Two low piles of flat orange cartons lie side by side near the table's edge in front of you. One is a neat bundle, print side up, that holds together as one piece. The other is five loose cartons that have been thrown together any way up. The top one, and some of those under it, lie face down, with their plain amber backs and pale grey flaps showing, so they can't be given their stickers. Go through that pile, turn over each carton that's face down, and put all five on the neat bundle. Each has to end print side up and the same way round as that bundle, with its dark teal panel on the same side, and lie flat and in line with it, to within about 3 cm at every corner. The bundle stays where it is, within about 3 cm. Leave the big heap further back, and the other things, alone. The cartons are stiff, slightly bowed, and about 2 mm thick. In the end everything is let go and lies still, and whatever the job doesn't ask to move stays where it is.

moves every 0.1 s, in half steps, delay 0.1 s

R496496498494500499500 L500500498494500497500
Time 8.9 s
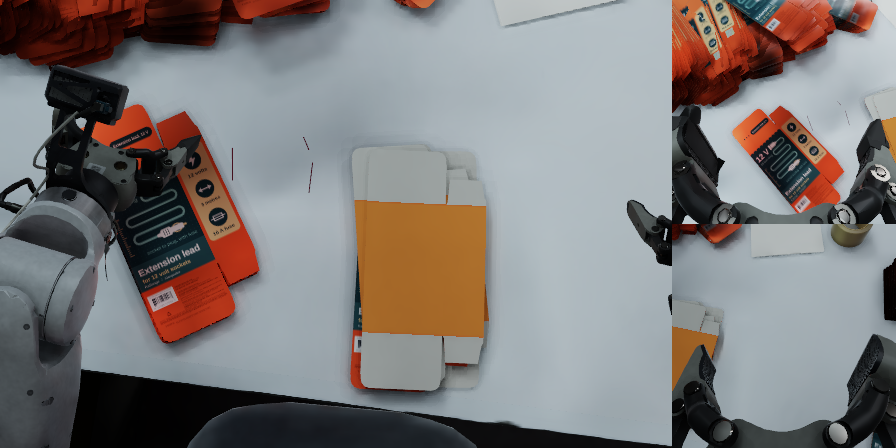C580 R595768307487557581599500516121e577762188 L453763325525557578596499470121e426760205

R492492497490502501500 L499500494488498495500
R480476496480502500500 L495496491479494490500
R473468493468502499500 L495494487469494485500
R466456496466502498500e586462558 L495488487466494482500
R466454496466502498500e668404532 L495490487464492482500e434484567
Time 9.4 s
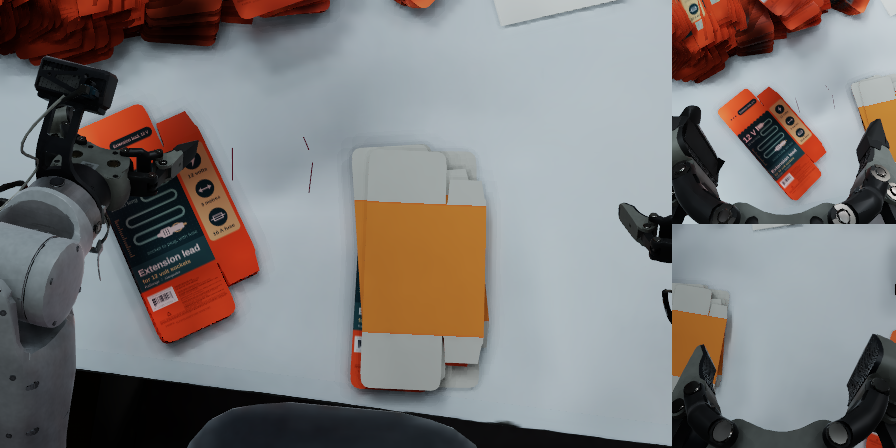C580 R591765304489573568599504512121e584758196 L453764321528570566596486475121e425759212

R473462489463500492500 L495490487464492480500e342450567
R488472483459502488500 L488496485463494486500
R486472482461504490500e618326561 L484500484463494490500
R488470485461504490500e579332567 L492498483461494486500e398424549
R486470484463504490500 L490498481461492486500e419426542
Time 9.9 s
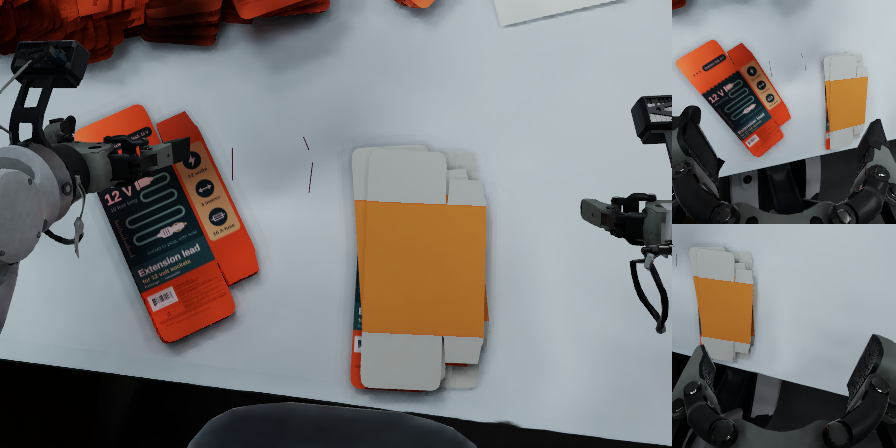C580 R580758300489591539599509508121e617726209 L453762316539582541592461491121e399748227

R475470485462506494500 L486498482463492488500
R466472480460508494500e502356579 L490496481463492486500
R462474478456508493500e483358581 L494496481462490484500
R452482475456508493500e467370583 L492496479462490484500
R448490474459508492500e453390581 L492496479462488484500
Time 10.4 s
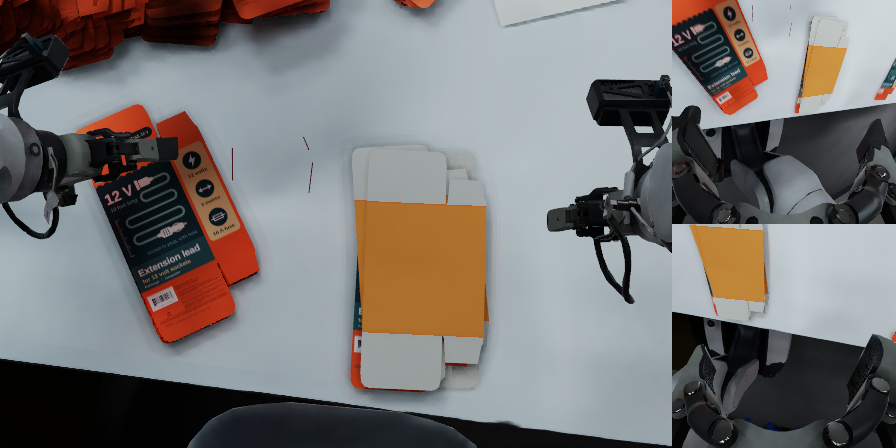C580 R569755293490599506600510501121e620698225 L452761310550585514584448514121e386734235

R439512469465506490495 L494496477461488486500
R426534460467504492495 L495496475461488486500
R419558451474502497500 L495496475462488484495
R423572451482502496500 L497496475462488484495
R427582446490500497500e470528535 L497496474461486486500
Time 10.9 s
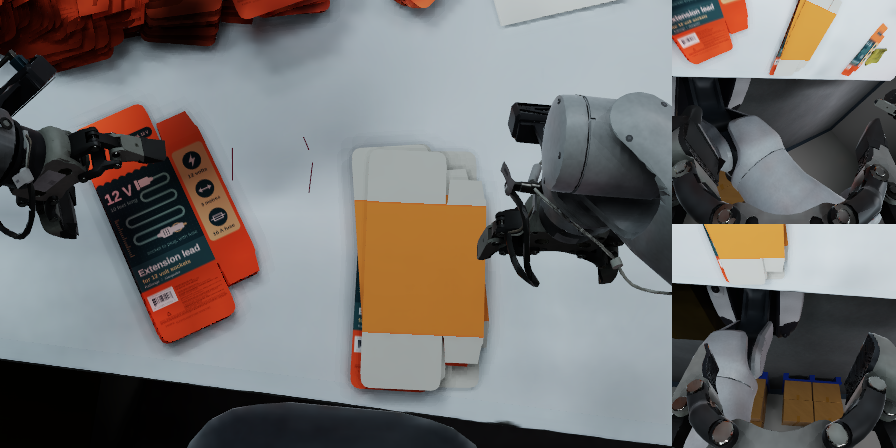C580 R552762284494598479600504492117e609687241 L452759303563577491573446541118e381725237

R429586446e471526531 L497496472461486486500
R441592447502498496500 L499496468461486486500
R445596450504498496500 L499496468461484488500
R455596455511496491500 L498498466461482490500e464418500
R453598455513496493500e450510539 L494498463461482492500
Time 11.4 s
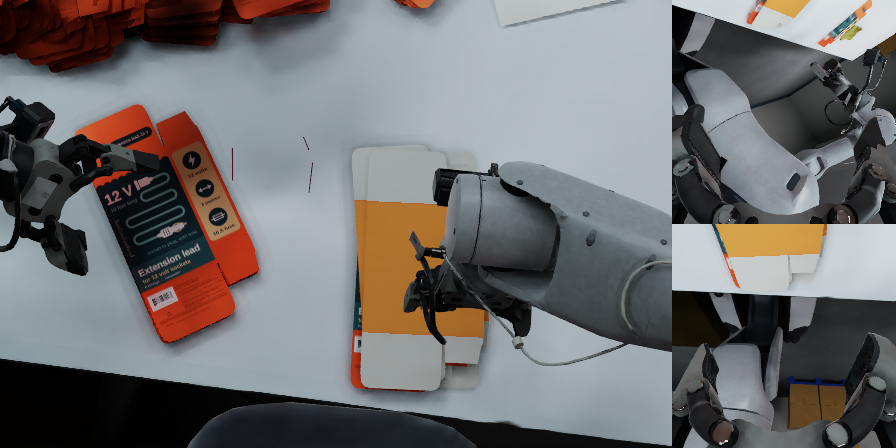C580 R536785273495598481600503491117e601690249 L454756295576561476558455568116e375715237

R457598451515494496500 L498498460463484492500
R457600451517494496500 L502496460462482494500
R461590452514496498500e459556522 L504496460466484496500
R466576458512496497500 L502498464472486497500
R479552472508498499500 L503498474482490498500
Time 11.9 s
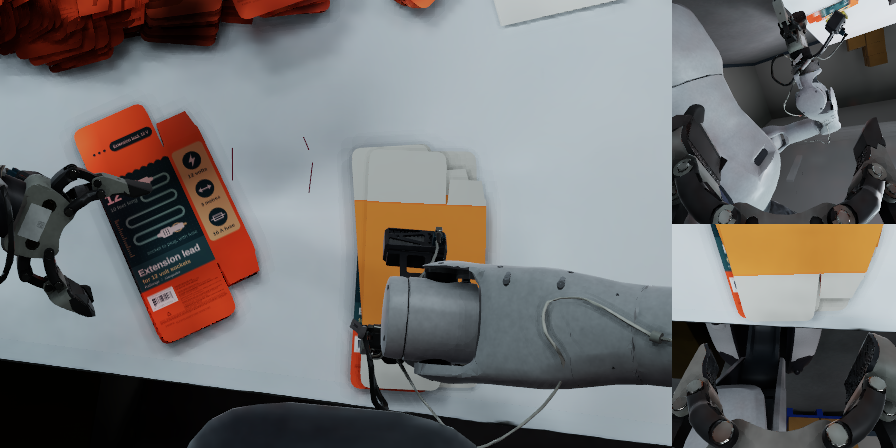C580 R526807265499600498600500493117e591699256 L455755285584545471543477587116e370701236

R482534476502498500500 L502500482490494501500
R491514491e481498510 L501498492
R496506496e483488510
R504500504
hold
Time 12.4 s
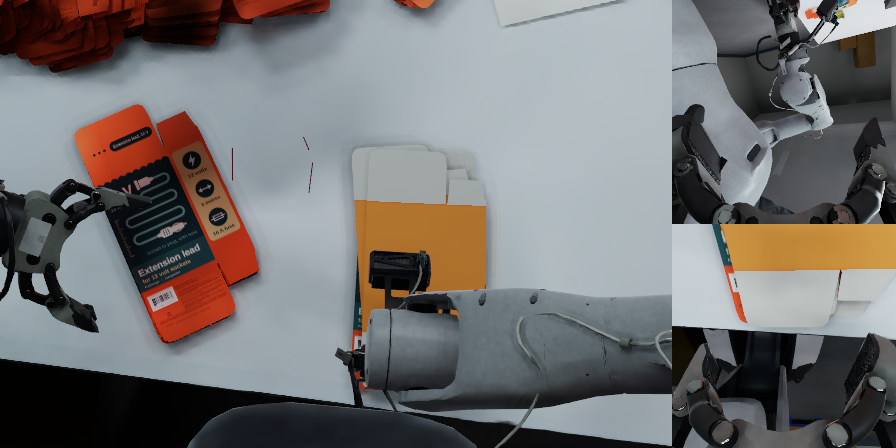C580 R523813262500600500600500495117e587704257 L455754282585543471539482590116e369697234

hold
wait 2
R500516496
R501530492
R502548486
R502558484e466514512
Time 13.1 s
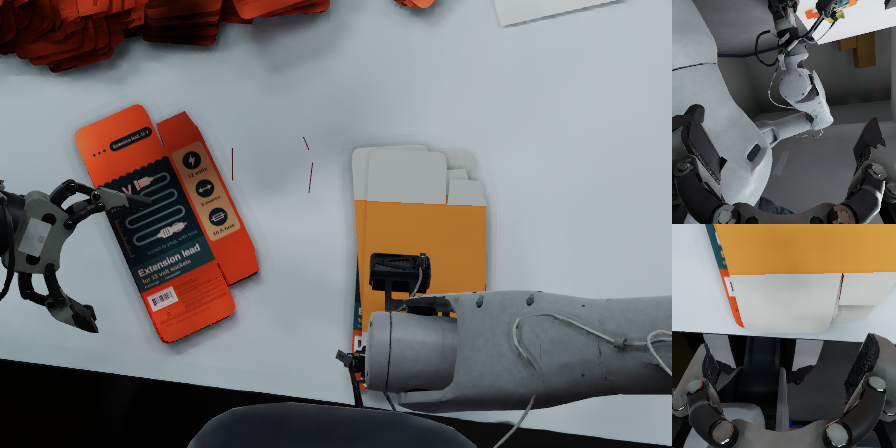C580 R523817261499600500600501494117e586705258 L455754282585543471539483590116e369697234

R503550486e462504516
R507536493
R502522500
R500514498e475490511
R498506500e479486510
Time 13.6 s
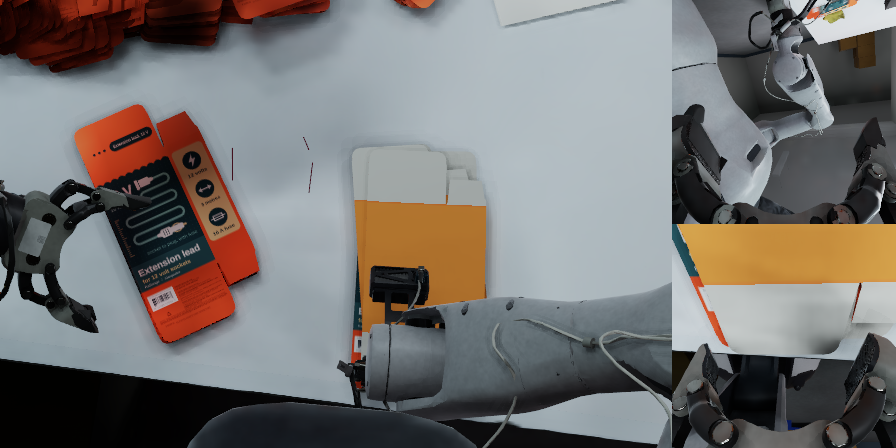C580 R524827259499600500600501494117e580708259 L455754282585543471539483590116e369697234

R502500504
R502500502500500500465
R502500500500500500465
R502500502502500500476
R502500502502500500489
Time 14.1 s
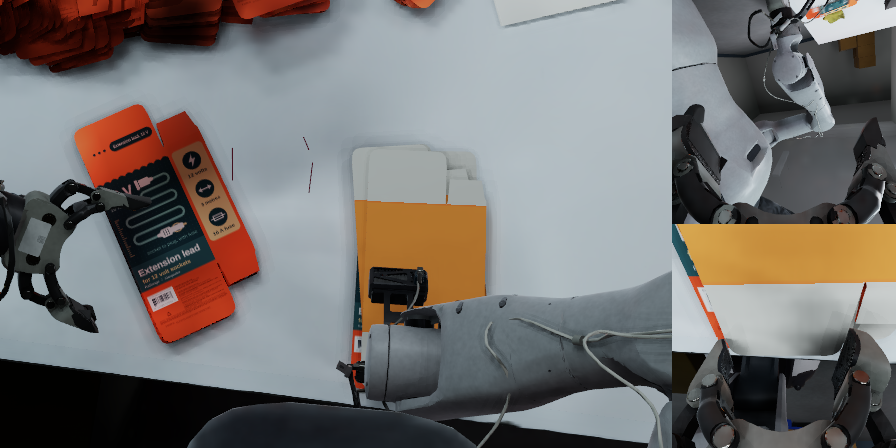C580 R523827259499600500600501494094e578706261 L455754282585543471539483590116e369697234

R500500498500500500489
R498500496498500500489
hold
hold
hold
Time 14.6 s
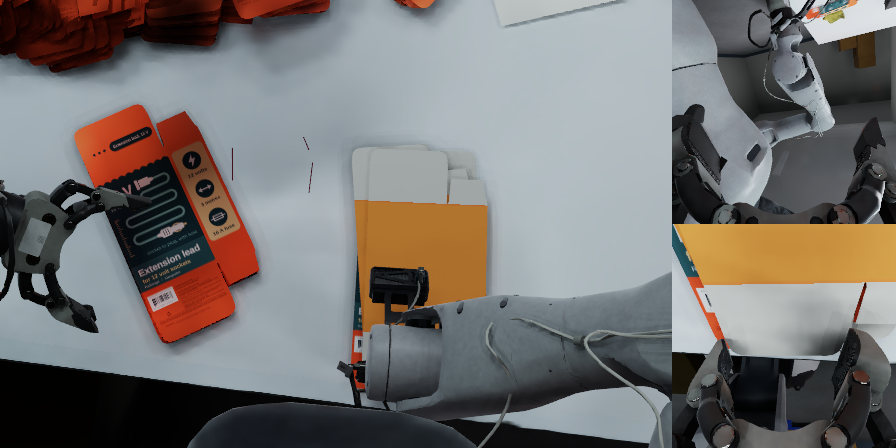C580 R524827259500600500600500494094e578706261 L455754282585543471539483590116e369697234

hold
R500496502
R500492502
R500482500
R500476500e487464511
R500476502e481458512
R504478504
R502484500
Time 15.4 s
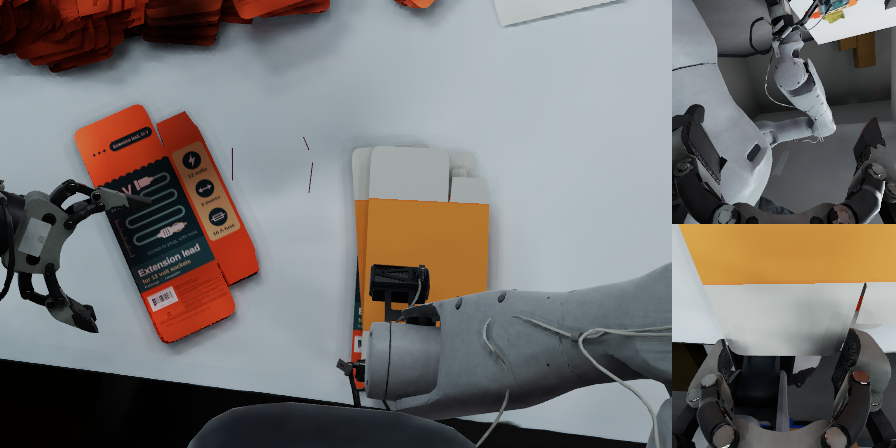C580 R523823259499600500600501494094e576701262 L455754282585543471539483590116e369697234

R502490500
R502494500e487482505
Re485484504
hold
hold
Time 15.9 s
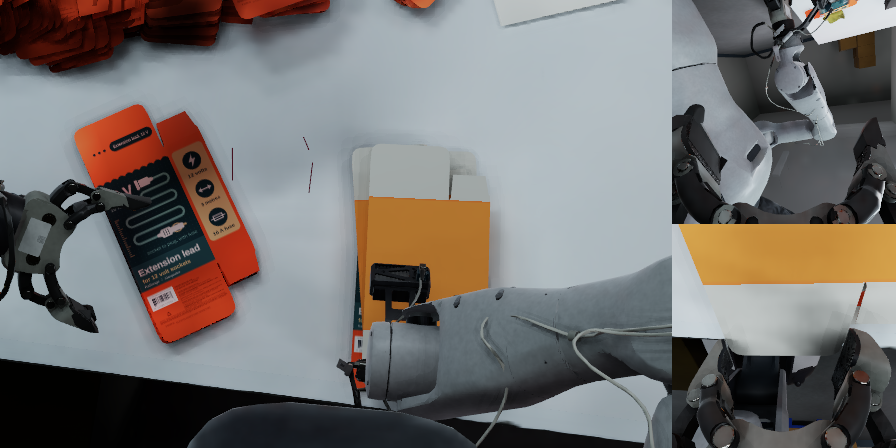C580 R524821259500600500600500494094e575697263 L455754282585543471539483590116e369697234

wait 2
R498492504506496505490 L494494501498498496500
R495484508511492507490 L490486503497498494500
R491468511520482516490 L477472508493494491500
R486454517528474523490 L469458509489492487500
R488446517531472528490 L470448513486488482500
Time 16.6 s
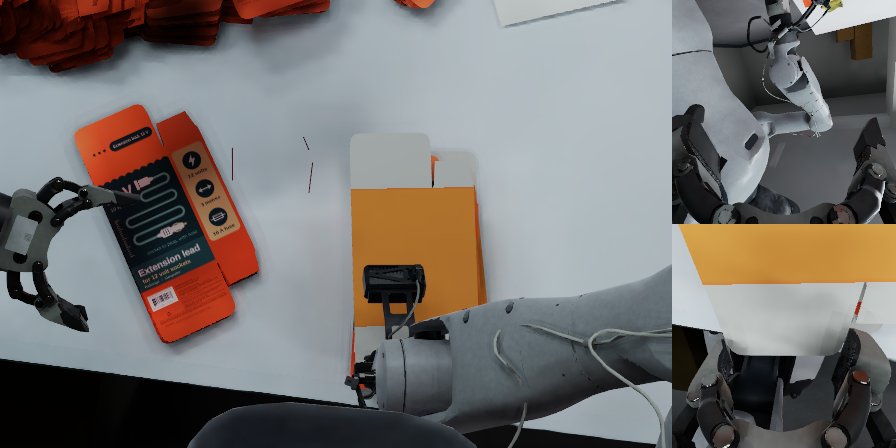C580 R522818261492599508600508502094e577694262 L454751282588538471537484591116e369696233

R488446519535470528490 L481444512484486480500
R490448517535470528490 L507446507486488482500
R488452515533472528490 L530452503488490483500
R490458517533472526490 L551462495490494485500
R490462517533472526490 L557474492491494489500
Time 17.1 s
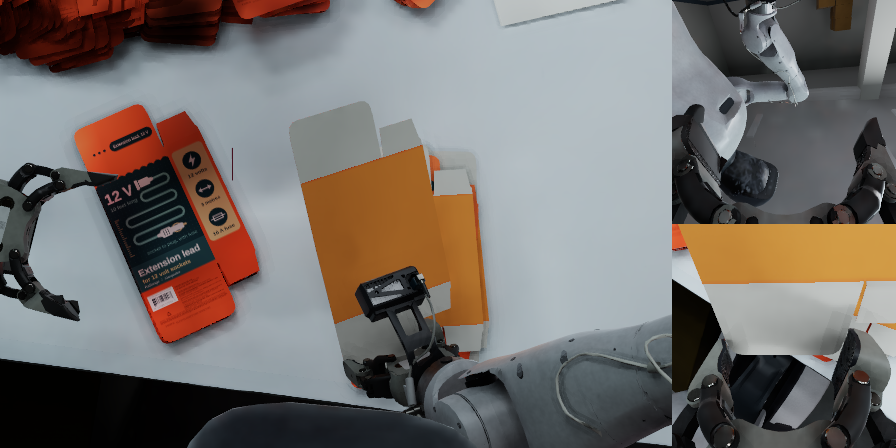C580 R516803266458584534588528538094e587685258 L454736285596518478524491597116e368691232

R490468517533470528490e528504487 L563482491493496489500
R490474517533470528490e525516489 L564486489495498491500
R494484521533474526490 L566490489497498494500
R492490519533472526490 L566490489497498494500
R490498519533472528490 L566490489495498493500
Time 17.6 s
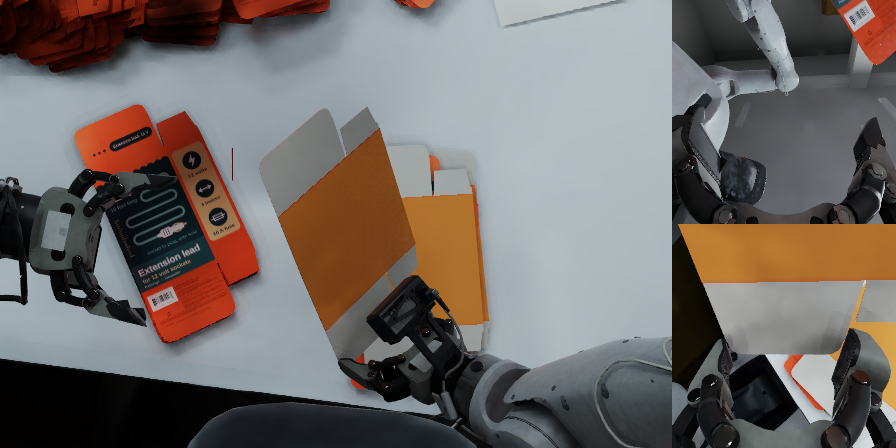C580 R511794271428557541564531570093e591688256 L470732283598510481519495598116e369692234

R490506519533472526490 L566492489495498493500
R488514517533470526490 L566492489497498494500
R486518517533470528490e490580497 L566492489497498494500
R486522519533470526490e487588495 L566492489497498494500
R486522521535472528490 L566492489495500493500
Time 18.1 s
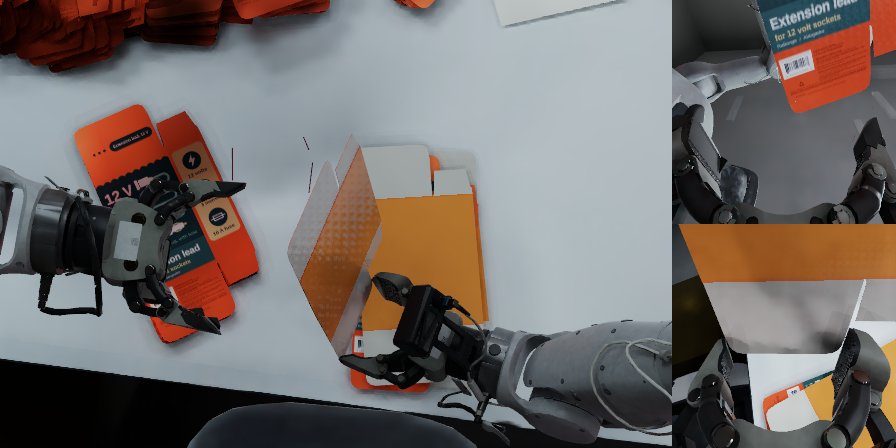C580 R507794275407523530534518592093e589703256 L486730281599504484516498599116e371695240

R486520519532476524490 L556492488497500494500
R487520511524478519490 L547494491498498496500
R489512507517484512490 L533496493
R491510507511490507490e500538484 L521496494498500498500
R494504503504496504490e510522485 L510498499
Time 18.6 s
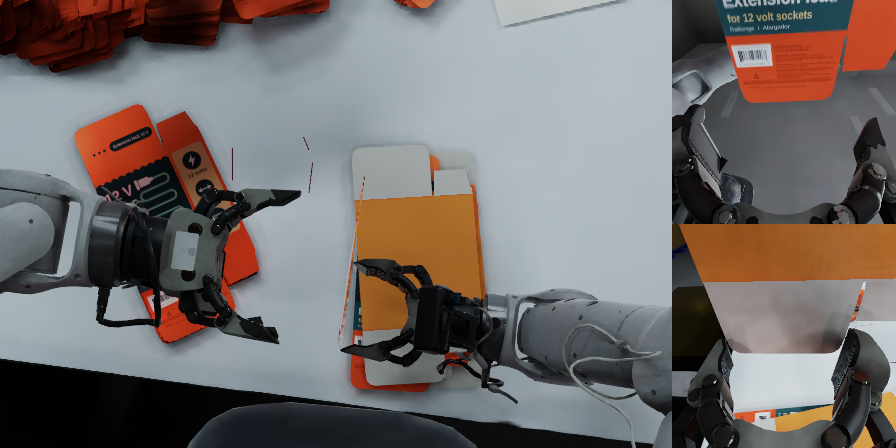C580 R504797278401501514514501599093e583719255 L497729279599500486514500599116e375698246

R501502508
hold
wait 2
L512500499
L525502497500500502500
L537502490500500504500
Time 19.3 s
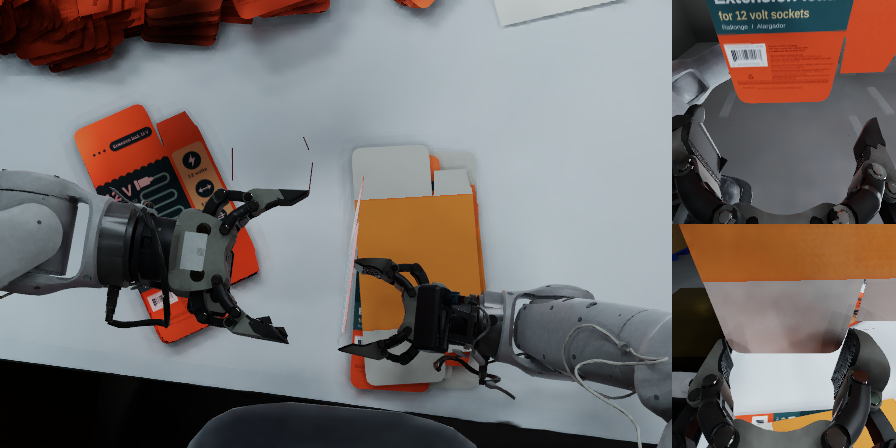C580 R504797278401500513513500599093e584722253 L500729279599500486514500599116e376699247

L546500487
L540496486502502502500
L531498489
L521498496
L512498497
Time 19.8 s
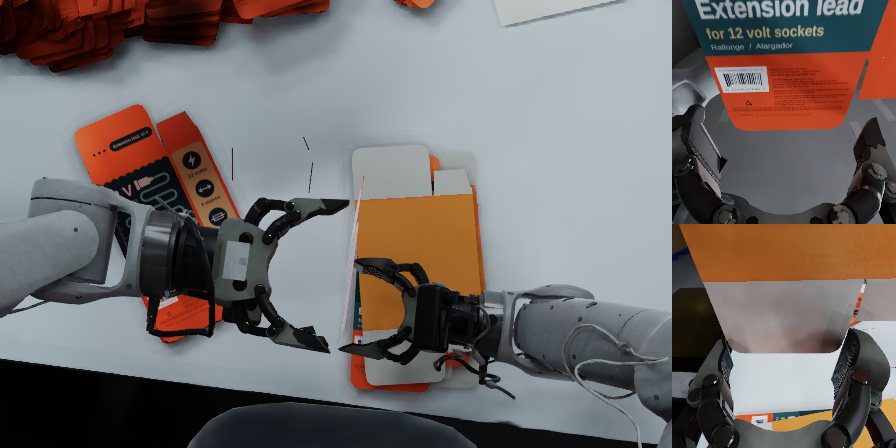C580 R504797278401500513513500599093e584722253 L509730277599503486514500599116e379701251

L506498499
hold
L500500500500500500463
L500500500500500500463
L500500500500500500475
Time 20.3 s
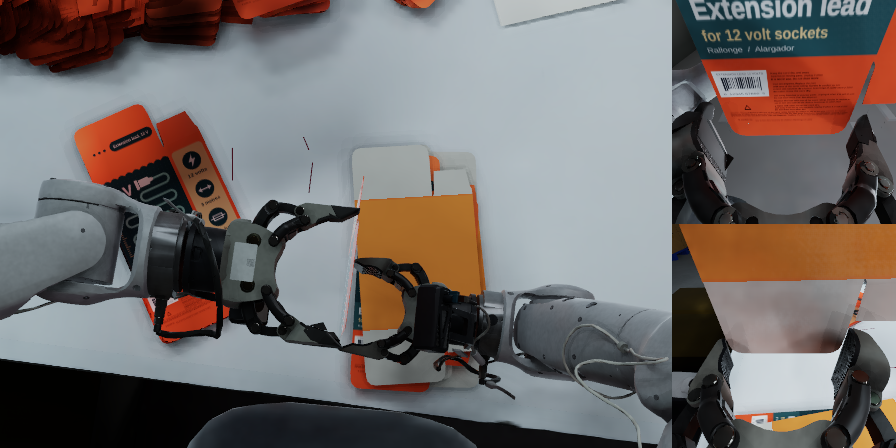C580 R504797278401500513513500599093e584722253 L510729277599503486514500599100e380701252

L500500500500500500485
L500500500500500500485
L500500500500500500485
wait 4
R500500500500500500516
R500500500500500500515
R500500500502500500512
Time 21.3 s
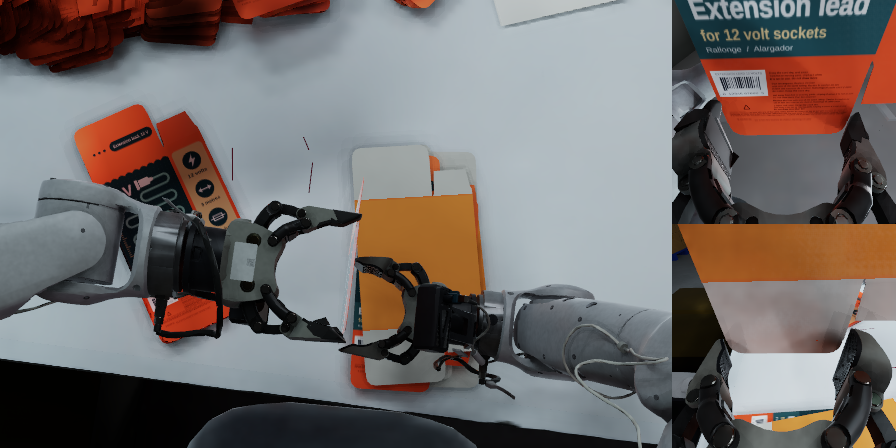C580 R504797279401500514514501599100e584722253 L510729277599503486514500599095e380701252

hold
hold
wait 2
R519500496
R537500494498500498500
R560508488482516484505 L492512499503504506490
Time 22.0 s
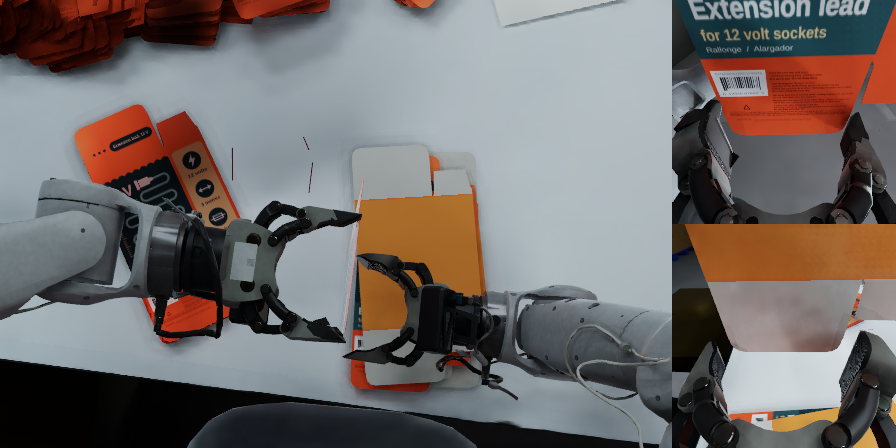C580 R506797278401499514514500599107e586720252 L510729277599503486514500599095e380701252

R570510483465530472505e596432470 L484524498509508513490
R564506481455538465500e601420461 L465548504520514524490
R551498489455544465500 L451568505526520535490
R536496486455542465500 L445580508530520539490
R530502481455540465500 L443584508532522542490
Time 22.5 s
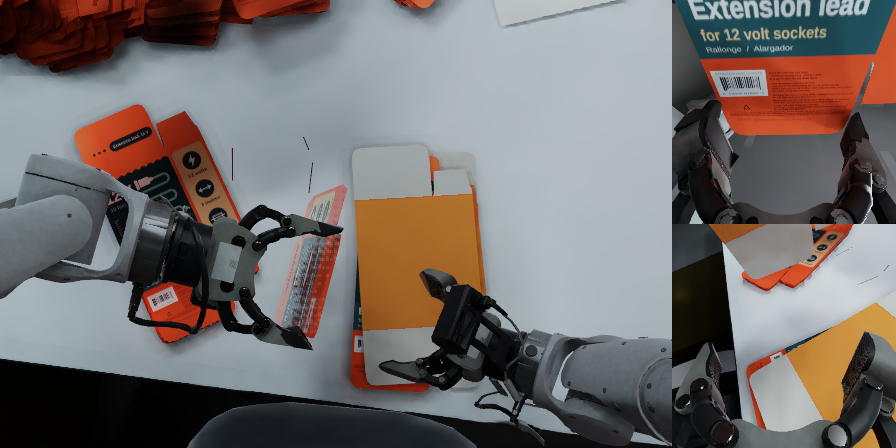C580 R520802275414535536545523586112e603706247 L502741275593525475528490595095e379699252

R522504480455540465500 L441588506532524542490
R518506480455540465500 L441588506532524542490
R512508481455538467500e509474491 L443594504532526542490
R508510483455538467500e500488500 L443596504532526542490
R504512484455540467500 L443600502532524542490
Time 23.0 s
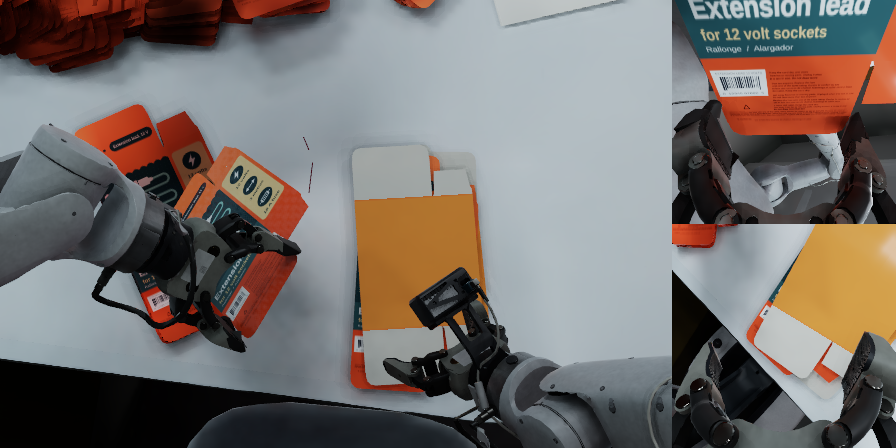C580 R528806270449577539582530550112e607694244 L487765276569566469555480581095e380697254

R496516481455536467500 L442604500530526541490e521488526
R492520481455536467500 L444610494530526541490e530488535
R494524483457536465500 L442616500532526544490
R491520487463530472500 L444614496528526541490
R489518489468526476500 L448612494524524537490
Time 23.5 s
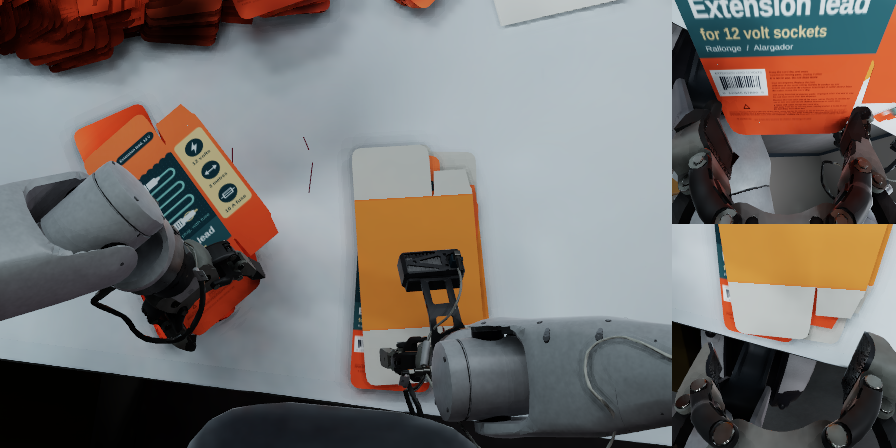C580 R531812266488598514599511507112e598697252 L472793277532593482578485560095e387697261

R494514495480518484500 L452606495522520535490
R492508497487510491500e455490525 L458600494521518530490e552522536
R498504496492504495500e461474524 L466590494516516524490e555520534
R501500506 L466584498512514521490
L482568502507506513490
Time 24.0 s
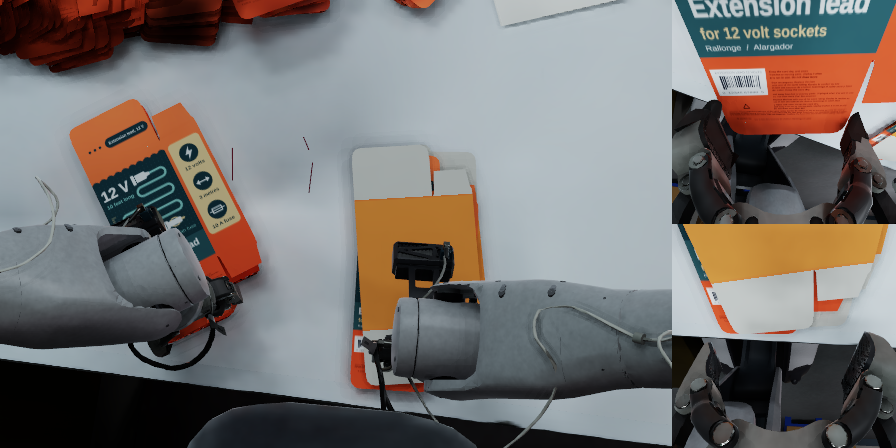C580 R529814264499600500600501494112e588698257 L463816276506600496589496545095e397703268

Re477476512 L492554495501502506490
Re470468515 L496534500e525506513
R504498502 L496522500e521496512
L496510504
L496504504
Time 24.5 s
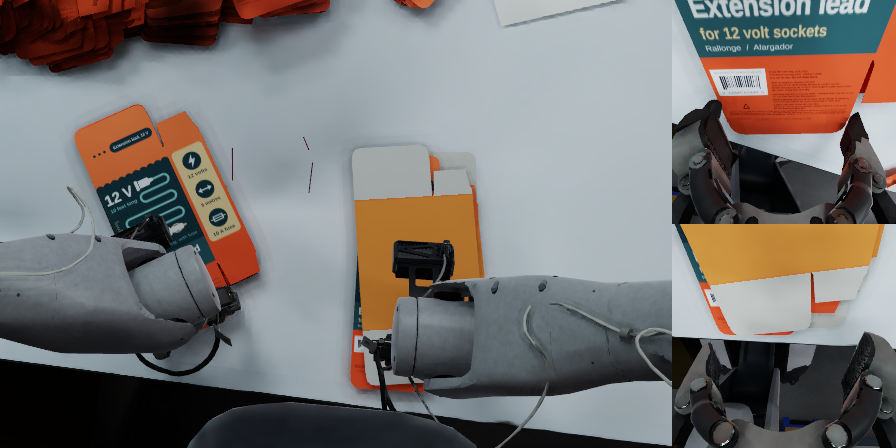C580 R530814265500600500600500495112e585694259 L461828276501600499591500542095e404708271

hold
hold
hold
hold
hold
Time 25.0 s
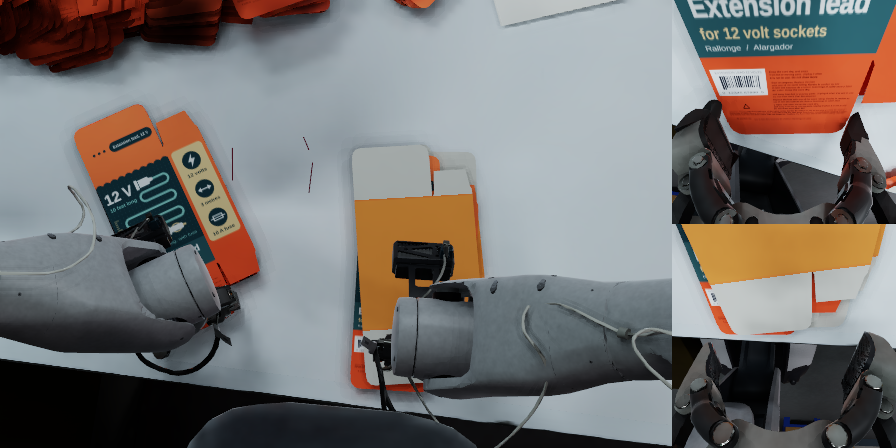C580 R530814264500600500600500494112e584694260 L460828276501600499591500542095e405708271

hold
hold
R494514495500496500500 L498500502500500500514
R487528491500492500500 L498500502500500500513
R482546484500488500500 L500492502500500500512
R478554482498486502500e452528515 L504482498
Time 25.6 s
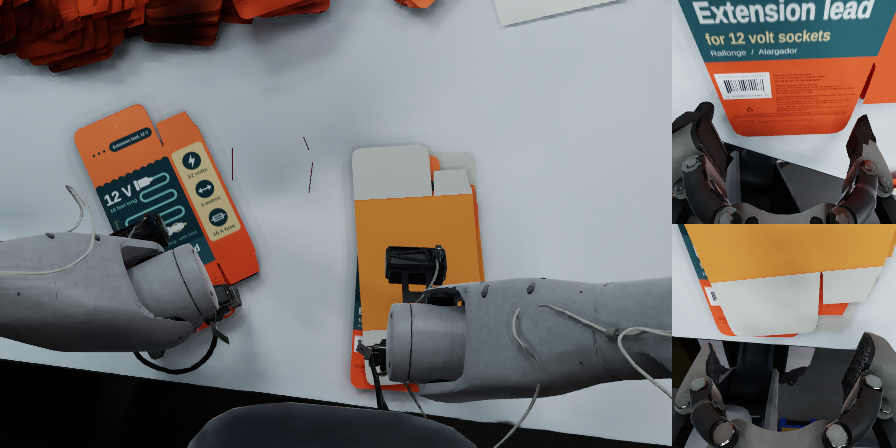C580 R528818263500600500600500498112e581696261 L460828277500600499591500542106e404707271

R484548484498490502500e456522513 L504458498500500498505e497464508
R493538491500492498500 L504440498e491450507
R498524496 L504436502
R500516500 L502440498
R500508502 L504456498
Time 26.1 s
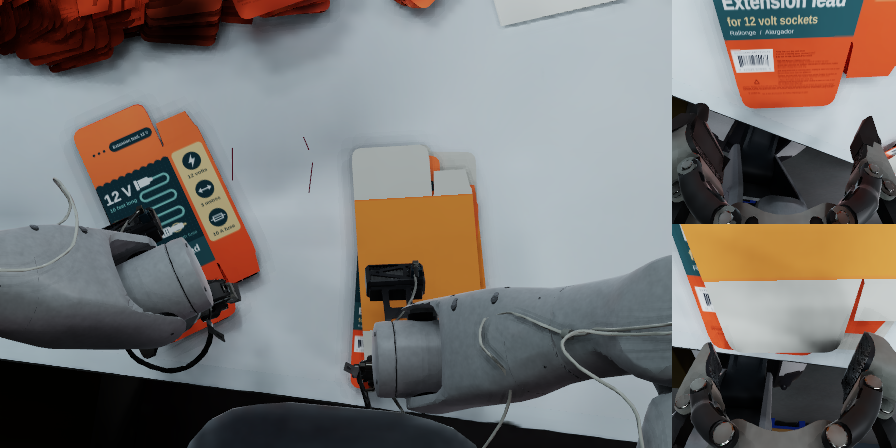C580 R525827260499600499600501505112e574701263 L459817277500600499590500543111e402699272

R500504500 L506468501e505466507
R500502500500500500470 L504484498e511476509
R500500502500500500470e492494503 L502494498
R502500502500500500480e492494503 L503498494
R502500502500500500488 L505498494
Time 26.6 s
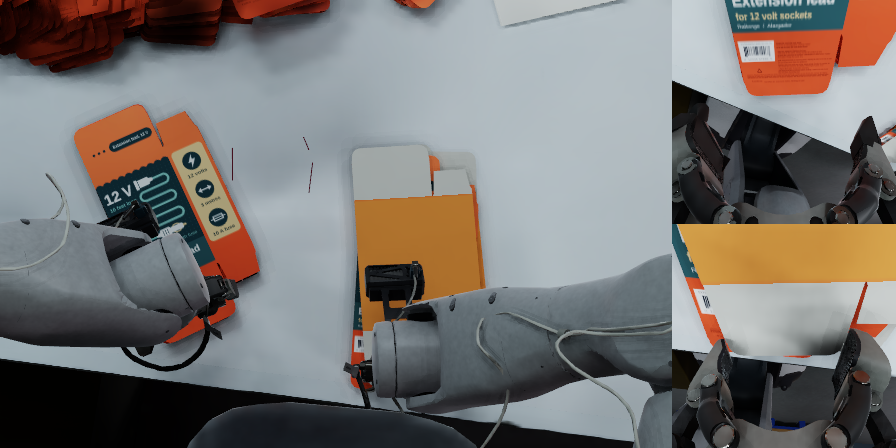C580 R525828260499600499600501505094e573701263 L459812277501600500590500543111e402694272

R500500502500502500488 L504498496
R500500502500502500488 L504498496
L504498496
hold
hold
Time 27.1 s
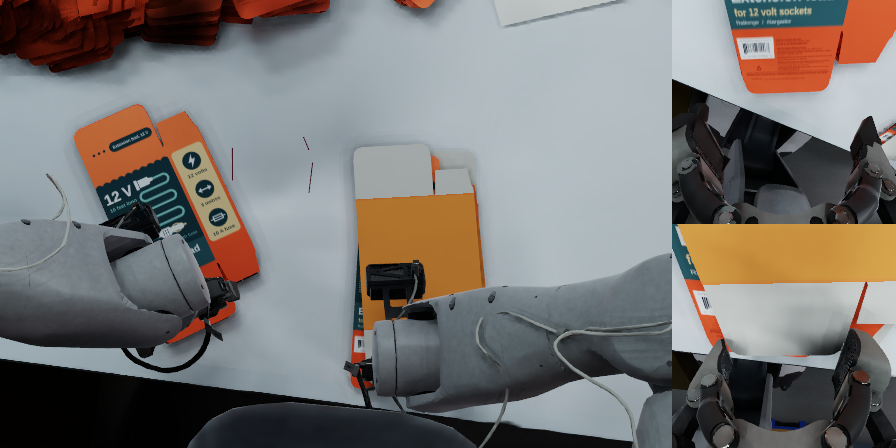C580 R525828260499600499600501505094e573700263 L460812276501600499590500543111e401693272

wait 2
R500488500 L502488500496498496500
R500476500 L504476500493494491500
R496446504505494507490 L507450507486488480500
R491420507513488513490 L511428507479482472500e451452469
R486426515526478523490 L510416515479478468500e446450460
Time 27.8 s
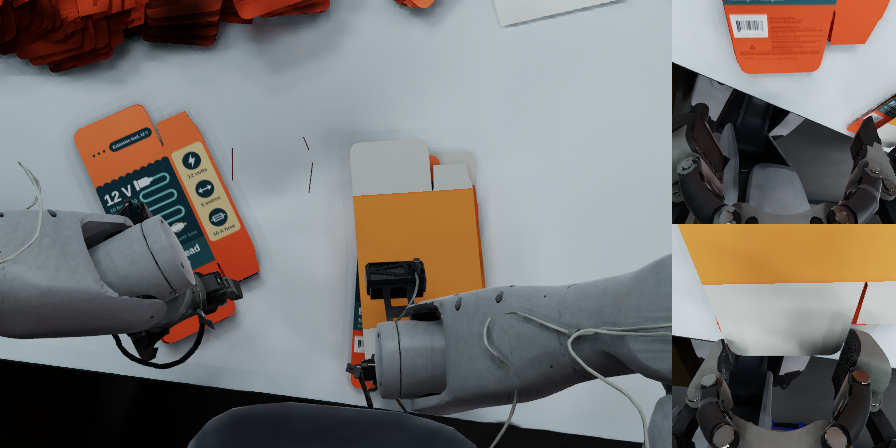C580 R525820261496600502600503507094e576696262 L462805276512599490588494548111e396690269

R480446520533472530490 L511412513477478467500
R485460512533470532490 L513414511476478465500
R485464512535470532490 L515414514476476465500
R487468513535472532490 L517416514477476467500
R487470513535470532490e542504480 L519416514477478467500
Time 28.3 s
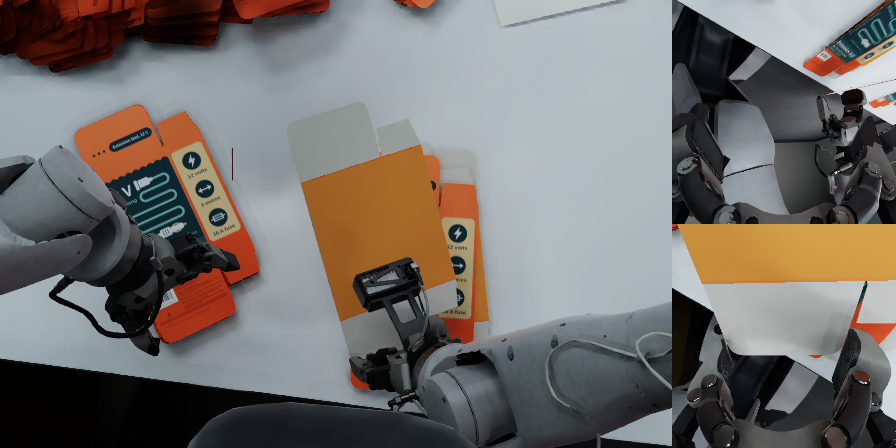C580 R518807267465590527590524537094e586687259 L467783277545585474573482566111e384682258

R489474513535470532490e538512482 L523416513476478465500
R487480511533472532490 L523418513476476465500
R489486513533472530490 L527422509475478467500
R488488517535472530490 L531422507475478467500
R488494517535472530490 L538424506476478465500
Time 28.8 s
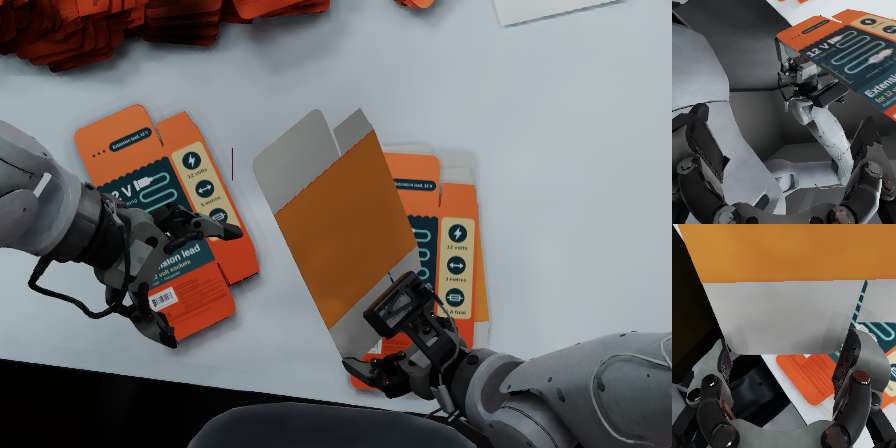C580 R513800271434565538568530567094e592689256 L474763278571563469554480582111e378682251

R486498515533470532490 L540428504474478465500
R484502514535470532490e503568492 L548430501474478465500
R484504516535470530490e497576492 L554432500474480465500
R484504516535472532490 L559434496474480465500
R482504518535472532490 L561436496475480467500
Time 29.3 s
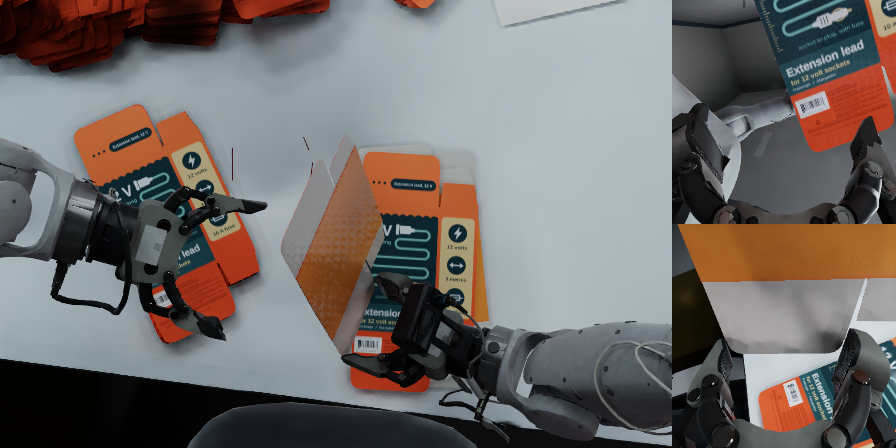C580 R508797276408526530535518592094e591705255 L487741280594525476528488595111e377684250

R481506512529474525490 L551444493477484471500
R483506510526478521490 L543454495480488476500
R487504507518484516490 L528470497488492483500
R492506503511490509490e498540484 L519482496491496489500
R494504499506496505490e508522485 L508492499496496496500
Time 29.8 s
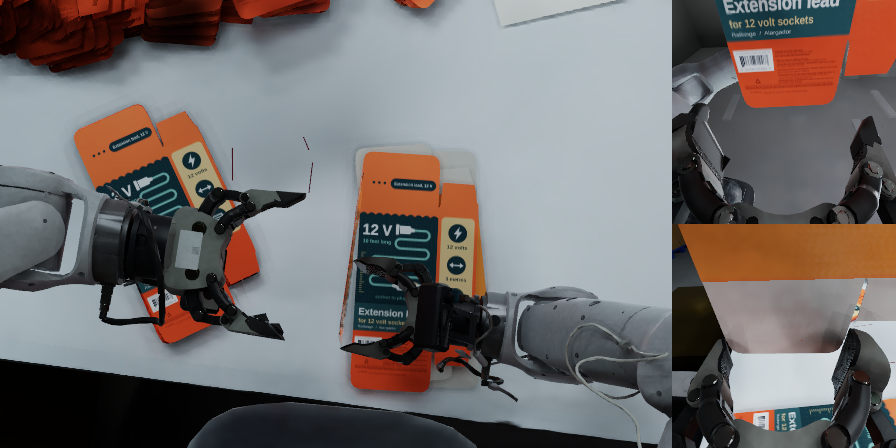C580 R504797278401501514514501599093e584720254 L498729280599501486515499599111e378686252

R502502504
hold
hold
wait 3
L517502496
L533504492500502502500
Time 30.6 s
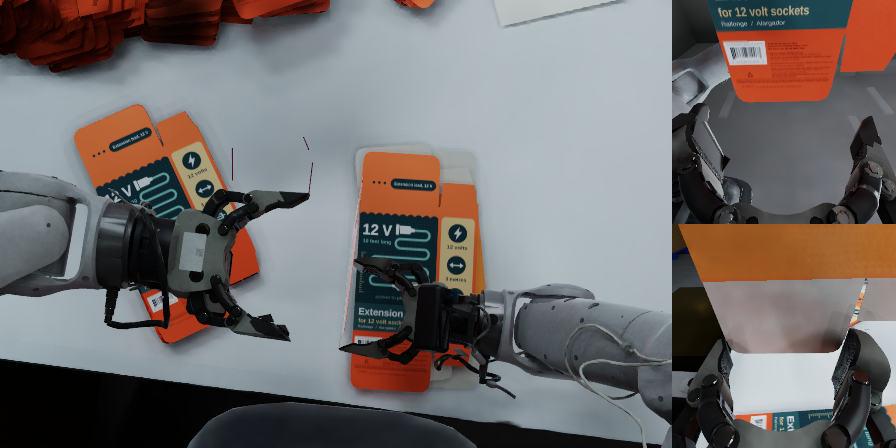C580 R504797279401500513513500599093e585722252 L499728280599500487513500599111e379687253

L546504485
L550504487
L536502488
L521500490
L508500497
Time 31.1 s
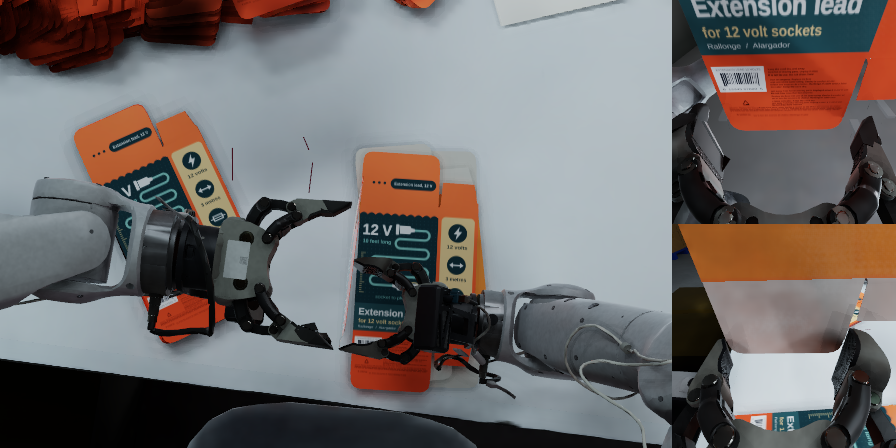C580 R504797279401500513513500599093e585722252 L509729277599501486514500599111e383687258

L502500496
L500500498500500502468
L500500498500500502468
L500500500502500500478
L500500500500500500486
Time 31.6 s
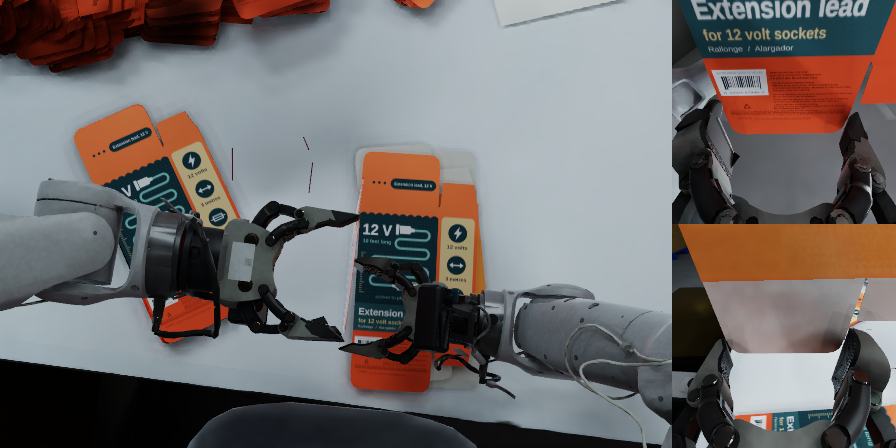C580 R504797279401500513513500599093e585722252 L509729277599502486514500599094e384687259

L500500500500500500486
L500500500500500500486
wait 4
R500500500500500500515
R500500500500500500515
R500500500500500500512
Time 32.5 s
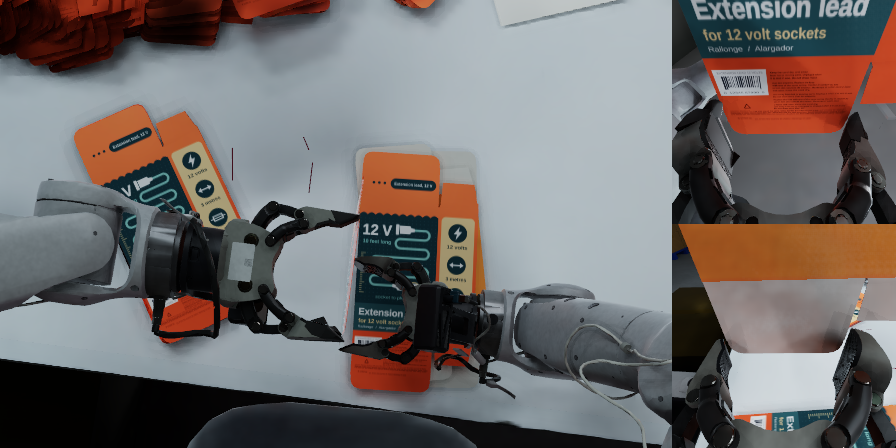C580 R504797279401500513513500599095e585722252 L509729277599502486514500599094e384687259

hold
hold
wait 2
R518500498
R537500494498500498500
R560508488482516484505 L492512499505504507490
